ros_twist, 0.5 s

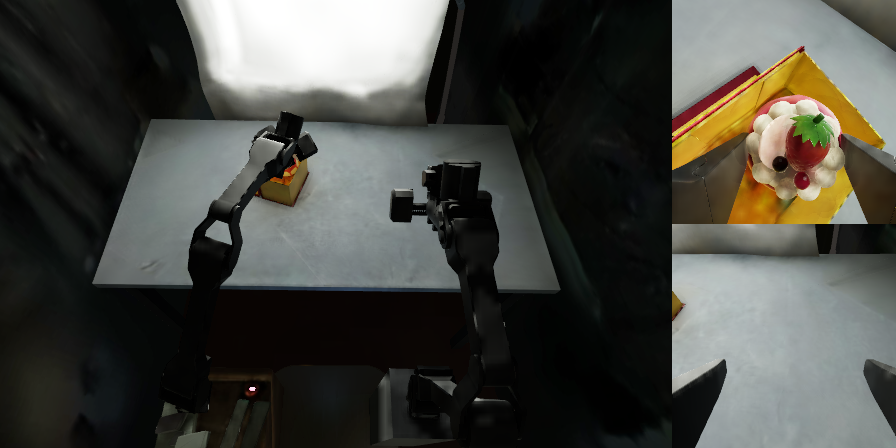R 357 -245 274, 77 0 -64, 0 -100 0, 86. L 594 102 108, 63 11 -77, 46 -85 26, 53. Camera -110 -46 919, 52 0 -85, 2 -100 2

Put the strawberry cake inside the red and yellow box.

right_twist: {linear: {x: 0.000, y: 0.000, z: 0.000}, angular: {x: 0.00, y: 0.00, z: 0.00}}
right_gripper: {position: 0.086}
left_twist: {linear: {x: 0.004, y: -0.001, z: -0.017}, angular: {x: 0.01, y: 0.02, z: 0.00}}
left_gripper: {position: 0.048}
